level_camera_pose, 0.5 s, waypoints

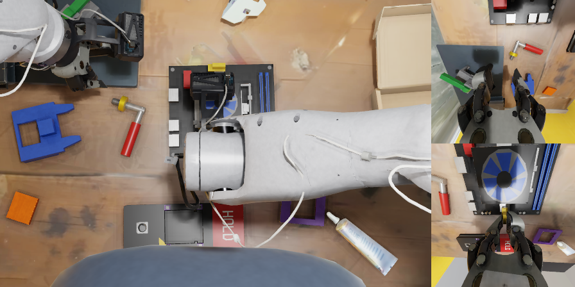R 9 979 157, -1 97 25, 100 1 2, 7. L -191 923 272, 29 96 1, 2 0 -100, 40. Camera 1036, 0 99 16, 100 0 0
R502745289499597525600501502007 L452731318529596501502500400040

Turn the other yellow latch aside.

R502745289489597523591501541000 L452731318529596501502500400042
